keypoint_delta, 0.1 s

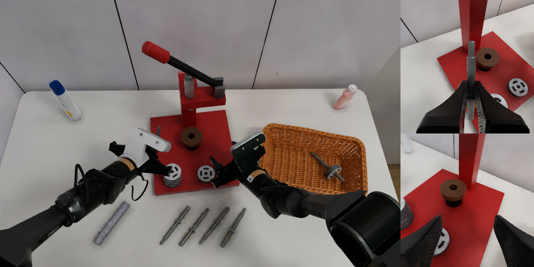R 69 810 369, -49 47 74, 81 -6 58, 69. L -119 761 363, 34 63 70, 90 -1 -43, 10. Camera 927, 0 88 47, 100 0 0

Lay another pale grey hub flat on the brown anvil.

R491516484490494491493498501 L498497505495482519513482510
